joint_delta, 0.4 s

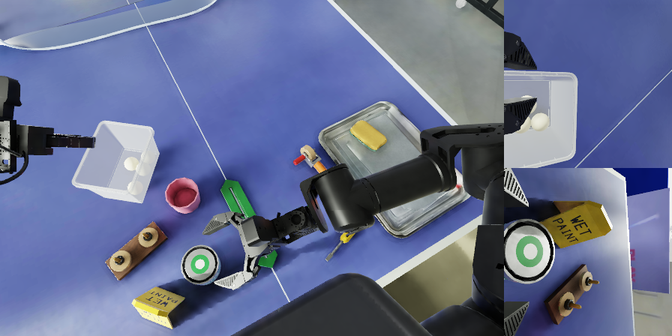R joints -52 -61 92 -134 -48 16 2, 274 60 73, 14 86 -50, 99 -16 0, 108. L joints -87 39 -69 -66 57 69 -30, 652 212 166, 36 -36 -86, -60 -80 9, 36. Camera 145 5 756, 39 -20 -90, -45 -89 0

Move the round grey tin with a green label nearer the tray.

R534584518587535479485499 L500500500500500500500501
